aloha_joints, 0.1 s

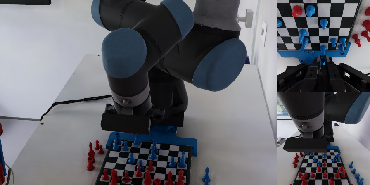R joints -221 -104 159 -120 -110 -35, 116 -35 65, -53 1 -85, -3 -100 0, 10. Camera 937 77 569, -89 -12 -45, -13 99 0
[-3.861, -1.811, 2.781, -2.094, -1.914, -0.609, 0.12]

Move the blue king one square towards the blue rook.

[-3.871, -1.785, 2.789, -2.128, -1.920, -0.619, 0.01]
